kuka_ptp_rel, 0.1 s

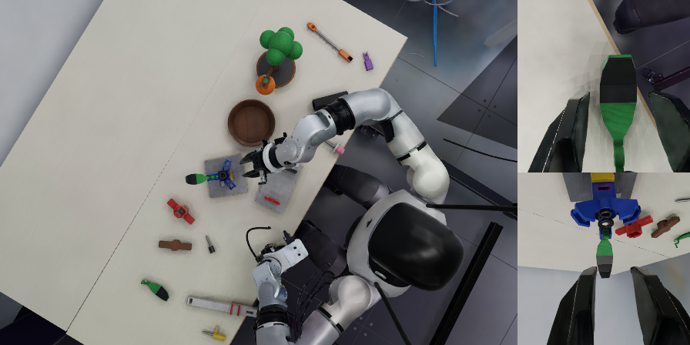R joints -99 -40 65 10 -60 -53 31, 342 46 172, 46 51 -73, -68 73 9, 25. L joints -98 96 -126 -36 -12 9 -41, 148 188 20, -11 -20 -97, -90 43 1, 40. Camera 293 65 1083, 2 -3 -100, -83 -56 0

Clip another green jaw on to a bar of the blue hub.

R: GRIP(25.0)
L: PTP_REL {A1 0.35, A2 -0.57, A3 -0.09, A4 0.18, A5 -0.05, A6 0.20, A7 0.59}
L: GRIP(41.3)
